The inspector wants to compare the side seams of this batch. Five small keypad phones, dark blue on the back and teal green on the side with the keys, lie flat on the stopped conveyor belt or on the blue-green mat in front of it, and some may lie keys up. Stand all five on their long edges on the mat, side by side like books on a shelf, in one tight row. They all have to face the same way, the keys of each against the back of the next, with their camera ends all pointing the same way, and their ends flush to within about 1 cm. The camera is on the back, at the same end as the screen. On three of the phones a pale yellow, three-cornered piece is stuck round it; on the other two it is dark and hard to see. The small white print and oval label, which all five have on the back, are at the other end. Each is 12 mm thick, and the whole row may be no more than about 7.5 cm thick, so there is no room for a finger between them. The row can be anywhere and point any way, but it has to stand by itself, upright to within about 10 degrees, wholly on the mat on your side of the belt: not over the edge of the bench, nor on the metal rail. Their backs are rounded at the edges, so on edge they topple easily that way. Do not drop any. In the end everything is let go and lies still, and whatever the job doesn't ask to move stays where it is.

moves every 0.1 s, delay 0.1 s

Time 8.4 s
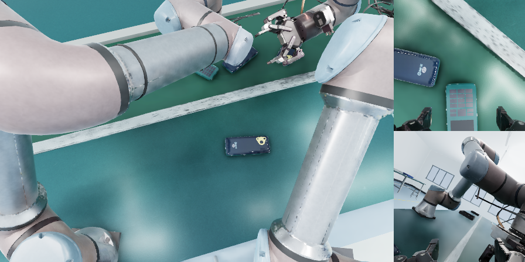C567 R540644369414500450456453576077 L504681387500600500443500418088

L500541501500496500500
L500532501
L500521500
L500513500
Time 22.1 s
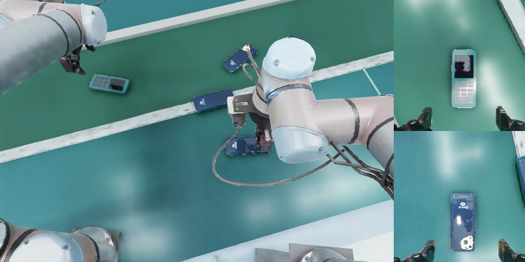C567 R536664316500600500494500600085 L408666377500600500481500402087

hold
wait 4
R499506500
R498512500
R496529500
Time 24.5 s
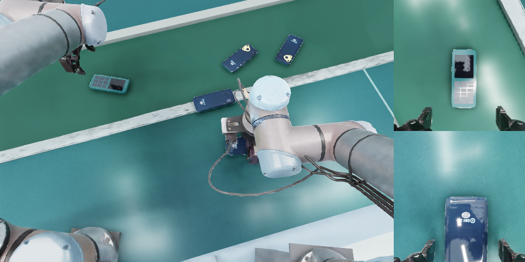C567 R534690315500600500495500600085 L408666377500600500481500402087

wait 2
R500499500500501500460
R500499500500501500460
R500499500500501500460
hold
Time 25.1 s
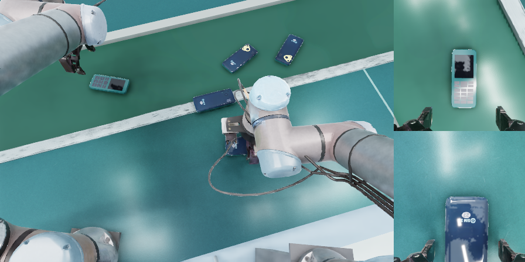C567 R534690315500600500495500600078 L408666377500600500481500402087

R500498501500500500469
R500498501500500500481
R500492501500500500481
R500485501500500500482
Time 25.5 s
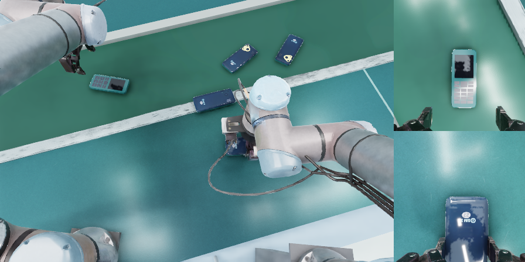C567 R534690315500600500495500600058 L408666377500600500481500402087

R491473509500497500490
R483462517500495500490
R465467534500489500490
R451475548500485500490
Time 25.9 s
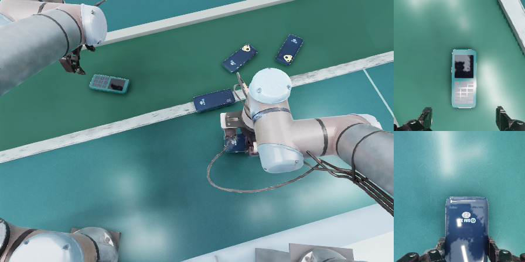C567 R533685317500600500494500600058 L408666377500600500481500402087

R446486553500483500490
R445495553500483500490
R454499543500486500490
R464501534500489500490
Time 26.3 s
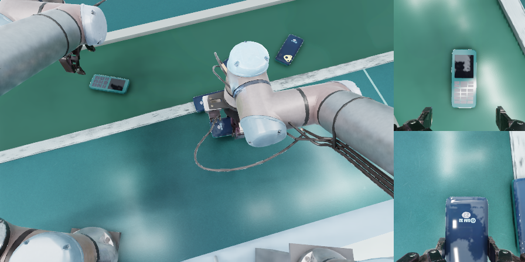C567 R520679331500600500480500598058 L408666377500600500481500402087

R476502521500492500490
R485502512499495500490
R492502506
R496502503
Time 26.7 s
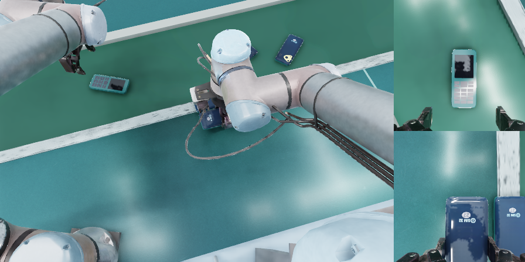C567 R515679336500600500474500597058 L408666377500600500481500402087

R498502501
R499502500
R499502500
R499502499
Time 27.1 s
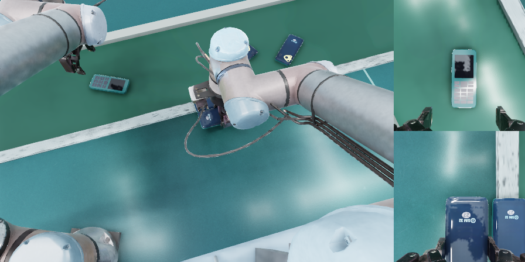C567 R514679336500600500473500596058 L408666377500600500481500402087

hold
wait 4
R500500505 L500506500
R498501511 L500512500
R495502526 L500529498
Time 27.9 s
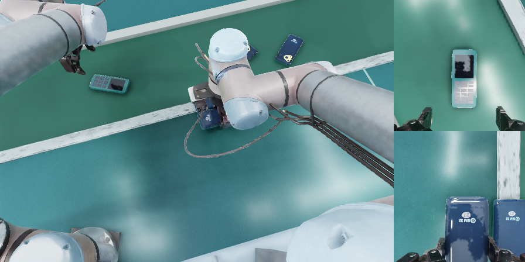C567 R514680336500600499473501596058 L408667377500600500481500402087

R492503540 L500545497
R491505549 L500557496
R490505554 L499564495
R491508547 L500559495
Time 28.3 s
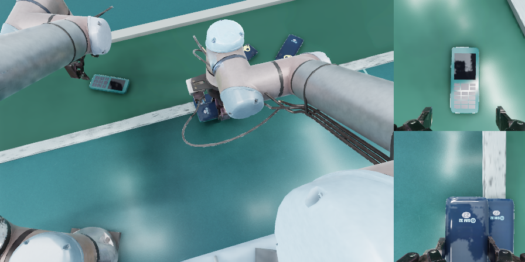C567 R512681346500600499473501596058 L408678377500600500481500402087

R493510538 L500552496
R496512525 L500541497
R498513515 L500532497
R499510508 L500522498
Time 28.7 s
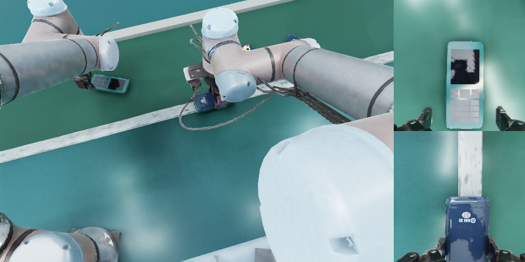C567 R510683353500600499473501596058 L408688377500600500481500402087

R500507505 L500514498
R500503503 L500508499
R500501502 L500504499
L500502499
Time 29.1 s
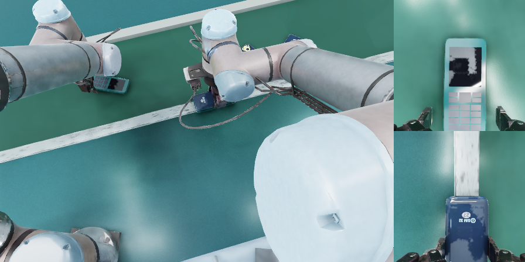C567 R510685355500600499473501596058 L408692376500600500481500402087

hold
hold
hold
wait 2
R500500499500500500520 L500499500500500500460
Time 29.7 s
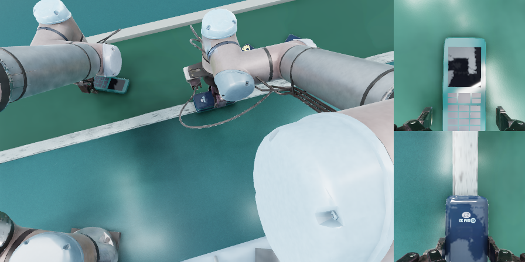C567 R510685355500600499473501596058 L408693376500600500481500402087

R500499500500500500520 L500499500500500500460
R500499500501500500520 L500499500500500500460
R500499500501500500520
R500492500501500500512 L500499500500500500466
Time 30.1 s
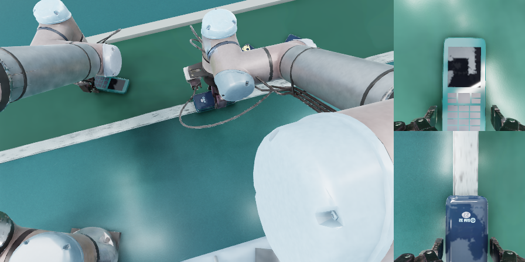C567 R510685355500600499473501596072 L408693376500600500481500402069

R500485500 L500499500500500500479
R503465500498501504500 L500491501500500500482
R506448500495502507500 L500484501500500500482
R517440503487506520500 L502462501501501499482
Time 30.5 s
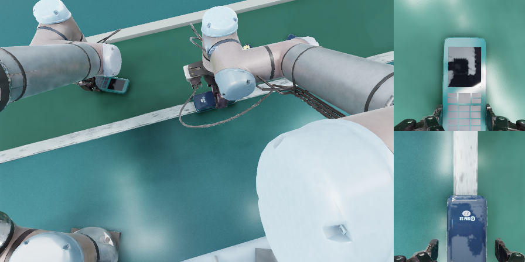C567 R510682355500600500473500596078 L408692376500600499481499402059

R527438504480509530500 L504442500
R536444505473512539500 L519426497505508494490
R541449506469514545500 L534415494508515489490
R544453508465515547500 L558422489515525482490
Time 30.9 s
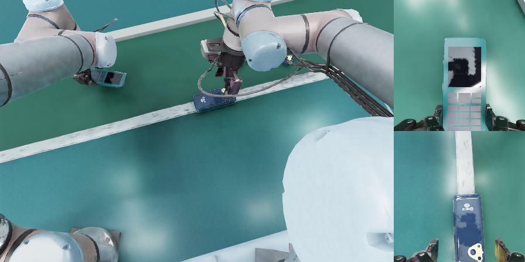C567 R516668355479597485478510597078 L410681376502600501479501402059

R545456509463515548500 L577431486520534477490
R547458510461514548500 L592446482526540474490
R547458511460513547500 L602456480532543473490
R548459511458512546500 L608463479537544474490
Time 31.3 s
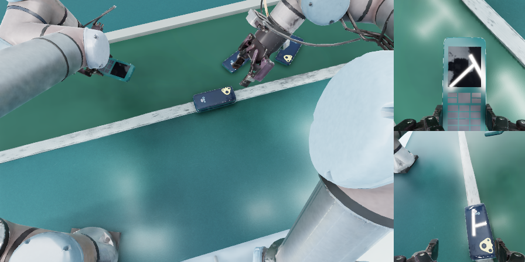C567 R526658357442573463481532593078 L426663373521597513457521412059

R548459511457510545500 L610466477541544475490
R545463511460508541500 L611467477545542477490
R541466511464506537500 L611467476548540478490
R533473509472504529500 L611467475551537480490
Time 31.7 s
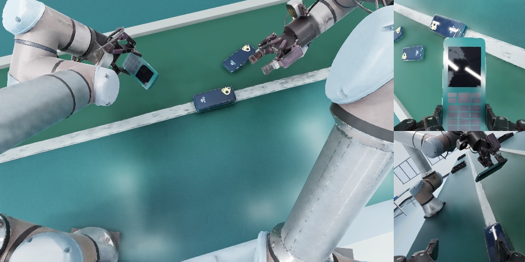C567 R539647359418526450470555578078 L456654368552579532438560450059

R526480508478503522500 L611468474553534481490
R517488505486502514500 L610468473556530483490
R510494504491501508500 L610468472558527484490
R506497502495501504500 L610468472560523485490
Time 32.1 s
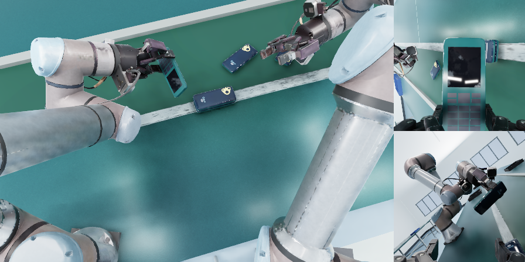C567 R544643360414504449462561569078 L479648364570557543441580492059

R503499501498500502500 L611467471562519486490
R501500501 L604469473559514487490
L595472474555510488490
L574478479544506490490
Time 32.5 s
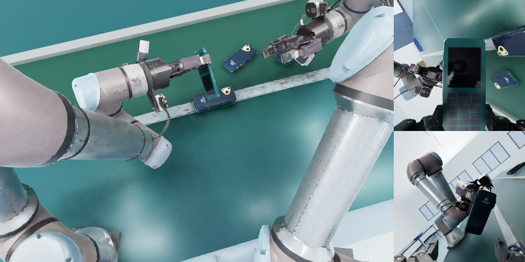C567 R545642360414501449461562568078 L505640358583525550452578541059

L555484484533504492490
L535491489521502495490
L520495494512501497490
L511498497507500498490
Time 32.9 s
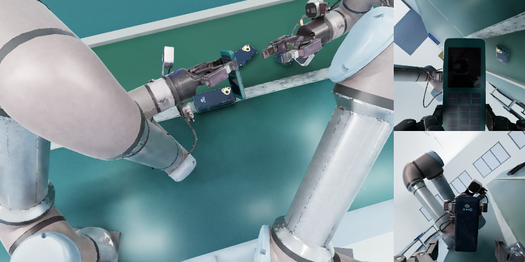C567 R545642360414500449460562567078 L520635354586503550460565565059

L505500498503500499490
L502500499
hold
hold
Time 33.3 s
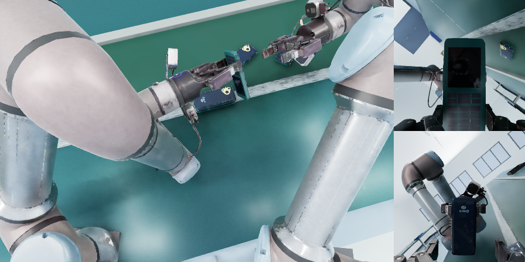C567 R545642360414500449460562567078 L522635353586500550461563567059

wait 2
R495500497
R490500494
R475500485
R462500477
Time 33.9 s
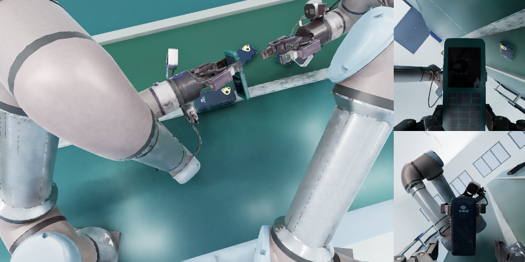C567 R544643360414500449460562567078 L522635353586500550461562568059

R452500471
R445500467
R450500469
R456500473
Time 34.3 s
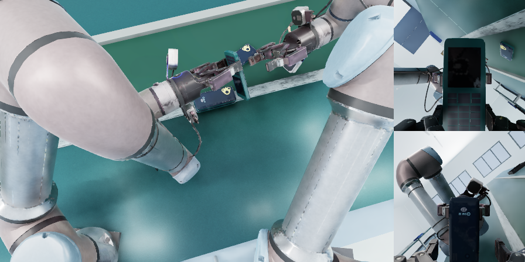C567 R534643354414500449460562567078 L522635353586500550461562568059

R466500479
R473500484
R482499489
R489499493
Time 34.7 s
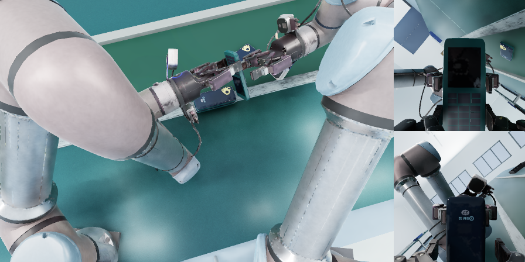C567 R524643348414500449460562567078 L522635353586500550461562567059

R494499496
R497499498
R499499500500501500462
R500499500500501500462
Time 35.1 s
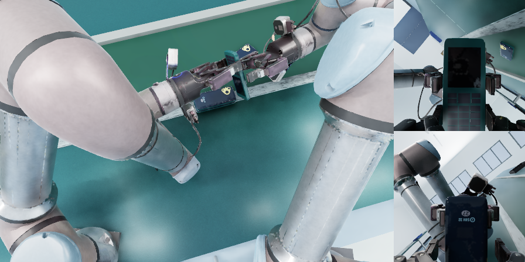C567 R522643347414500449460562567078 L522635353586500550461562567059

R500500501500501500462
hold
R501500501500500500477
R501500501500500500481
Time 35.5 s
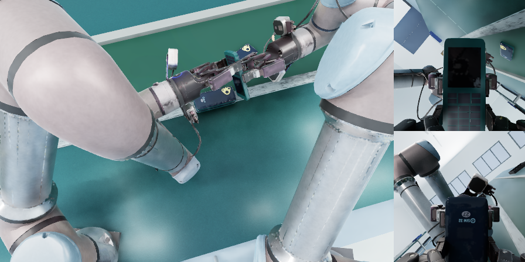C567 R522643347414500450461562568058 L522635353586500550461562567059

R501500501500500500481
R501500501500500500481 L500500500500500500522
L500500500500500500522
L500500500500500500522
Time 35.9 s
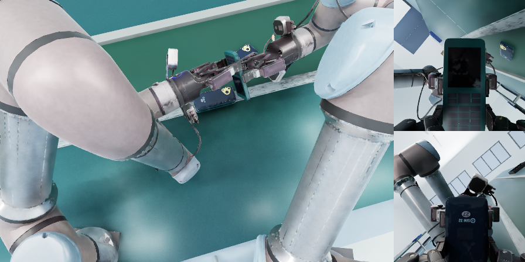C567 R522643347414500450461562568058 L522635353586500550461562567059

L500500500500500500522
L494500496500500500517
L488500493
R507501503 L470501483500500502500
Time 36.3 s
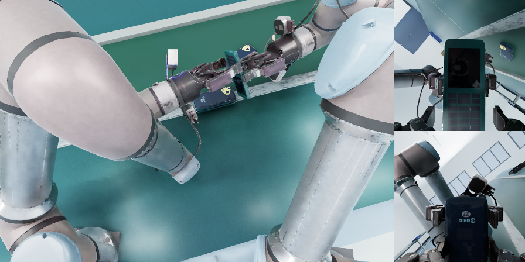C567 R522642347413500450461562568058 L521635353586500550461562567081

R513502507501500499490 L454501474
R515512506510499490490 L434504468500500514500
R514523503520499480490 L419507464500501524500
R507533497530497470490 L414511468500504538507
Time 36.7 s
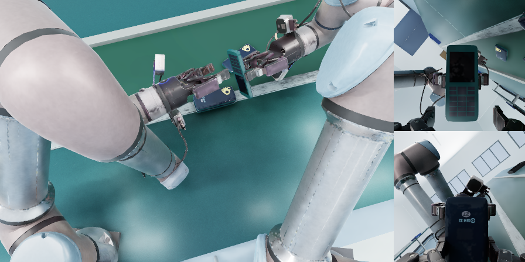C567 R525644348414504450462562569058 L512635348586503550458561567081

R501540492538496462490 L416514473500506547507
R498532493531497469490 L433513479499506541507
R495535491534496466490 L439515483499508543507
R496524494524497475490 L453512486498508534500
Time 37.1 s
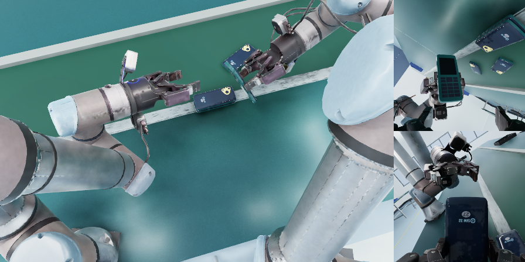C567 R525653346423543453476548584058 L491638342581535547441542570088

R495529492528495471490 L453513488498510538500
R496521494521496478490 L463510490498508530500
R495527491525494472490 L456511491496512537500
R494532489529492466490 L448512491495515543500
